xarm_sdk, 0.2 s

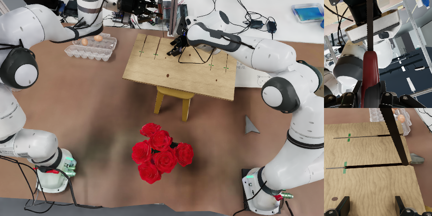R 619 -3 257, 11 64 -76, 98 -17 0, 71. L 585 51 526, -7 -99 -13, 92 -12 37, 30. Camera -206 -18 1196, 44 3 -90, 9 -100 2
right.set_servo_cartesian([619.3, -3.4, 257.3, -179.9, -40.2, 79.9])
right.set_gripper_position(681)
left.set_servo_cartesian([585.2, 51.0, 526.3, 109.3, 66.9, 13.7])
left.set_gripper_position(285)

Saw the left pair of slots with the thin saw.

right.set_servo_cartesian([621.3, -4.5, 243.3, -179.6, -40.1, 80.1])
right.set_gripper_position(678)
left.set_servo_cartesian([585.7, 49.9, 521.4, 113.3, 67.2, 17.9])
left.set_gripper_position(2)
